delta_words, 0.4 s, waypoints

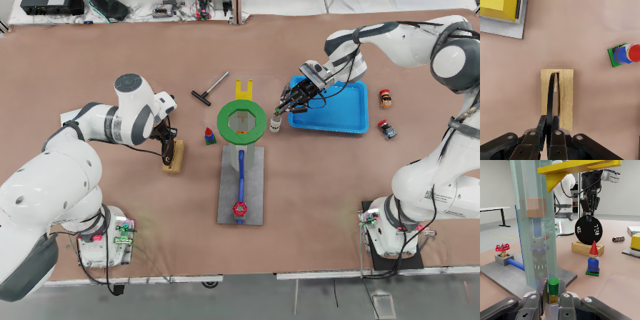R 136 978 589, -81 21 -55, -56 0 83, 13. L -290 962 455, 0 100 1, 100 0 -8, 6. Camera 1120, -2 93 37, 100 2 0

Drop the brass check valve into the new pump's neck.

R tipaway 0 close 13 L right 2 down 3 away 2 tipaway 0 close 6
